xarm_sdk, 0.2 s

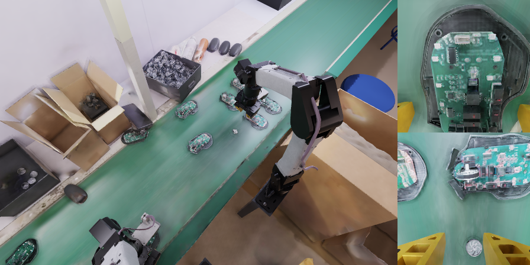R 283 -376 77, 0 -7 -100, -100 2 0, 31. L 212 260 12, 0 0 -100, -97 -25 0, 90. Camera 80 115 811, 33 -34 -88, -72 -70 0
right.set_servo_cartesian([283.0, -375.6, 76.9, -179.8, -4.2, -90.9])
right.set_gripper_position(284)
left.set_servo_cartesian([212.0, 259.6, 12.3, 179.9, 0.1, -75.5])
left.set_gripper_position(809)

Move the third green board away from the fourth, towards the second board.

right.set_servo_cartesian([271.8, -348.6, 86.8, -179.7, -17.2, -98.1])
right.set_gripper_position(275)
left.set_servo_cartesian([209.1, 259.5, 10.1, 179.5, 0.3, -76.0])
left.set_gripper_position(806)
